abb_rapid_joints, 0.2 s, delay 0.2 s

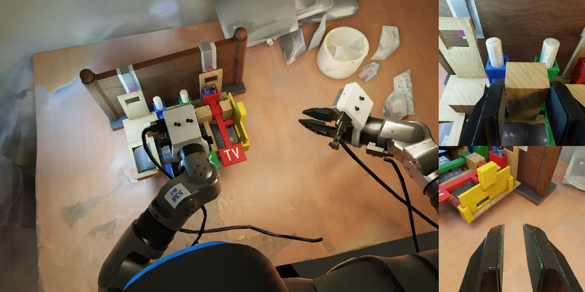R joints 16 -76 -5 2 65 -6 43, 262 -266 134, 71 56 -42, 62 -79 -1, 15. L joints -55 7 -48 6 -57 29 71, 369 -50 115, 92 -7 -40, -9 -100 -3, 30. Camera 90 -14 687, 32 -14 -94, -40 -92 0
T_ROB_R: MoveAbsJ [16.3,-76.1,-5.5,1.5,65.3,-6.3,42.8], vmax, fine, tool0;
T_ROB_R: g_MoveTo 15.5;
T_ROB_L: MoveAbsJ [-55.4,6.6,-48.1,5.5,-56.7,28.8,71.4], vmax, fine, tool0;
T_ROB_L: g_MoveTo 29.9;

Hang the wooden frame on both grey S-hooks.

T_ROB_R: g_MoveTo 15.3;
T_ROB_L: MoveAbsJ [-55.3,6.3,-47.7,4.9,-57.0,28.4,71.1], vmax, fine, tool0;
T_ROB_L: g_MoveTo 0.0;
